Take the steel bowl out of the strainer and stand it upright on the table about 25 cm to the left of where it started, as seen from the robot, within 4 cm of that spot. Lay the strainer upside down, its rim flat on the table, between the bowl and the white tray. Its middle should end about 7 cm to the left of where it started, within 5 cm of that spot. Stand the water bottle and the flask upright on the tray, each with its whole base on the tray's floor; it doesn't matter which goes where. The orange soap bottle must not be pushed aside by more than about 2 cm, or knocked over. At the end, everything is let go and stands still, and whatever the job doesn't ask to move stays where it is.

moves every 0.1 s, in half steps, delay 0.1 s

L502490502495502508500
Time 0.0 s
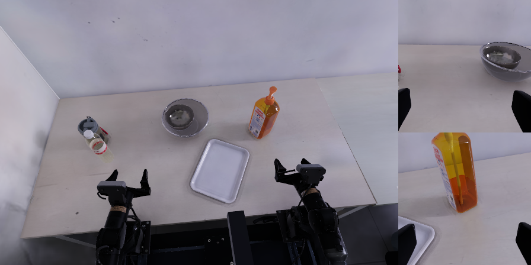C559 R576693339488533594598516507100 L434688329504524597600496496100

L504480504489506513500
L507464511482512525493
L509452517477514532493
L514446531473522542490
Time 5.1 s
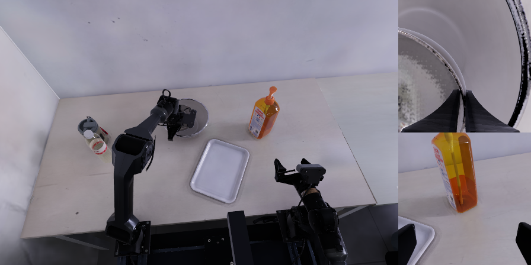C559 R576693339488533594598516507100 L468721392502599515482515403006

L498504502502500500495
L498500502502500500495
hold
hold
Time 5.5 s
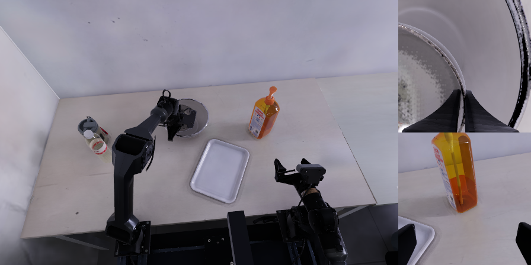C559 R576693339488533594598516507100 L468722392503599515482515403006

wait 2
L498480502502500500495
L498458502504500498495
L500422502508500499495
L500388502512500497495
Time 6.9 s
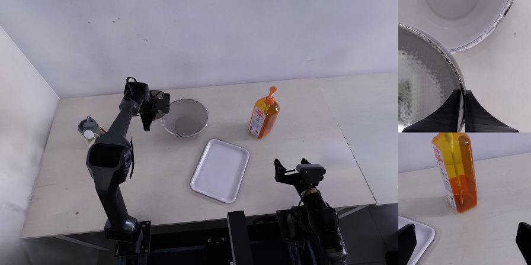C559 R576693339488533594598516507100 L438697390499598519508519402005

L358536491496462500496
L376546497498466500496
L416558502500478500496
L447566506500486500496
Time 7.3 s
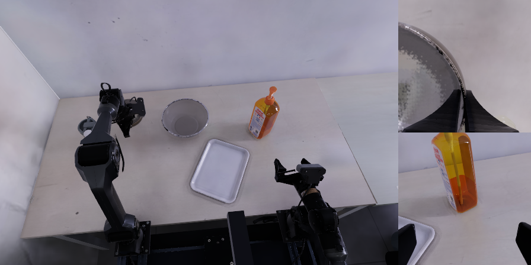C559 R576693339488533594598516507100 L416707386495599513528514405005

L475558510504494500496
L489548511506496500496
L493534514506498500496
L495524514506498500496
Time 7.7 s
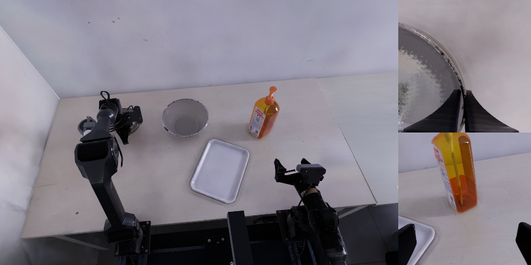C559 R576693339488533594598516507100 L414718386495599512530513405005

L495516514508498501496
L497510512508498501496
L497506512506498500496
L497502512506498500496
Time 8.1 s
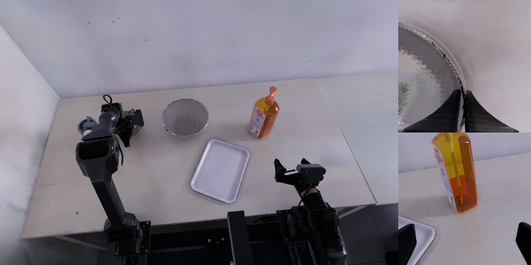C559 R576693339488533594598516507100 L413722386495599513529514405005

L497500510
L497498508
L498498504
L498498504
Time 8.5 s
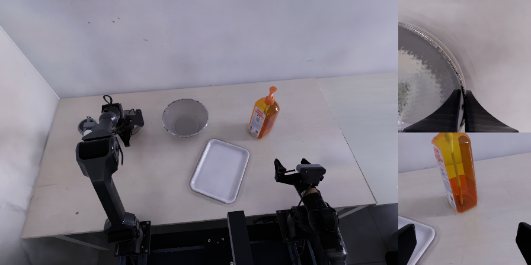C559 R576693339488533594598516507100 L413722387495599515530516406005

L498498504
L498498504
L498498504
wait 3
L498498502500500500532
L500498502500500500532
L502500500500500500522
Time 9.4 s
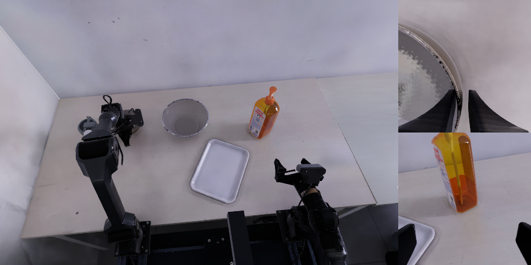C559 R576693339488533594598516507100 L413722388495599515530516406034

hold
L502502498
L502502496
L502502496
L502482494
L503462490
L505426484
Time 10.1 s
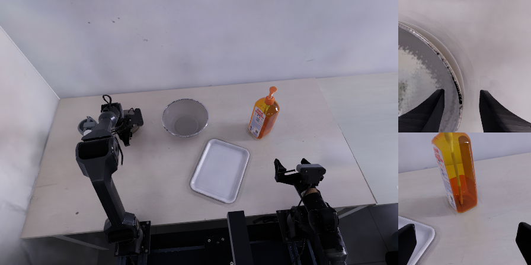C559 R576693339488533594598516507100 L413721388495599516531516406036

L507396483
L516390453510488499500
L522396421520476498500
L532432394533462492506
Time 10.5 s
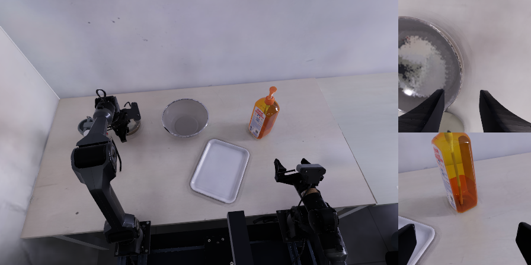C559 R576693339488533594598516507100 L414704381494598520536520409036

L537462384543454489506
L530482396547450486509
L521486409549450484506
L507486428550450482509
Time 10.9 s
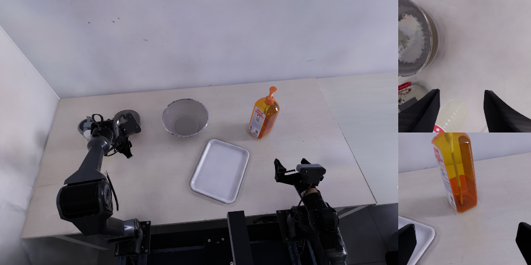C559 R576693339488533594598516507100 L420699360492590543565538433049

L498486442550450480507
L488486453548450480510
L479486460548450478508
L474488468548450476511
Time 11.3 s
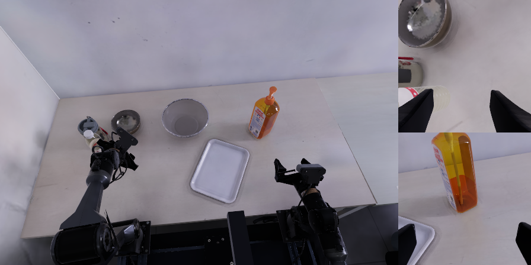C559 R576693339488533594598516507100 L419698352487579560582542462060

L472488474548452474508
L465488479548452474512
L459486483550452476509
L457486487552452474512
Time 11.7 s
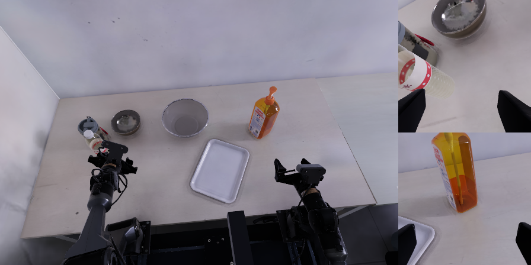C559 R576693339488533594598516507100 L414698347479565573594535496076

L459486491552454472509
L454484493552456474512
L450484492552456476508
L454486495546464479509
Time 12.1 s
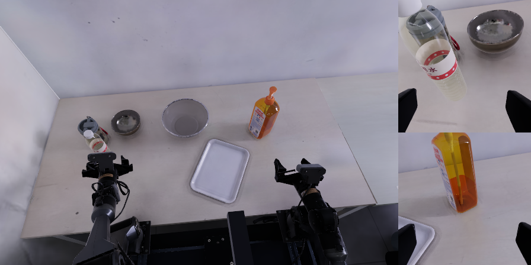C559 R576693339488533594598516507100 L407696346466546582594517529091

L460486497539472483506
L470492500531478486506
L480494500525486490500
L488494499516492495500
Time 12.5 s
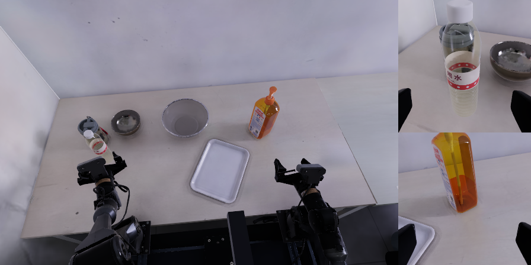C559 R576693339488533594598516507100 L401695345458534584590502544099

L494496500508496497500
hold
hold
hold
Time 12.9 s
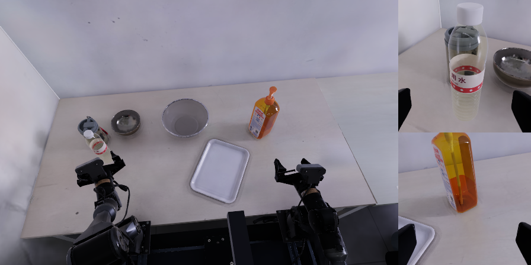C559 R576694339488533594598516507100 L400695345456533584589499546100

R494490506496494494500
R487478509495488486500
R474458524494478475494
R465442535495470465494
R448436556493462457492
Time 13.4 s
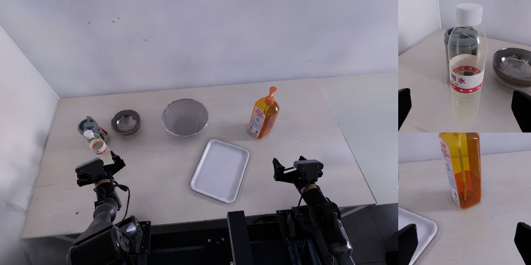C559 R571689343482542589598505518093 L400695345457532584589499546100

R436436573494454451495
R421450588494450447493
R411462596496446448495
R400478597498444450492
